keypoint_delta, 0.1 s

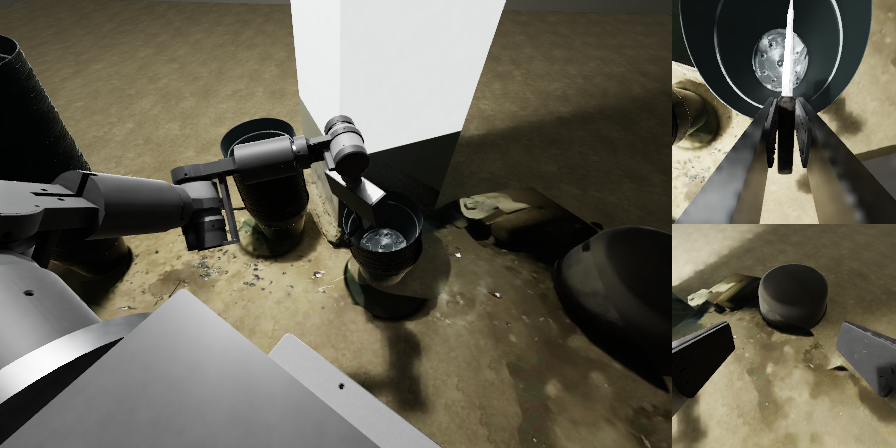R 649 510 144, 45 65 62, 79 4 -61, 86. L 73 625 541, 22 97 12, 64 -5 -76, 13. Base. Head 35 50. Camera 959, 0 76 65, 100 0 0

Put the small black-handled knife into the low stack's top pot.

R500500500500500500500500500 L500500500491501510508500490 B510499500
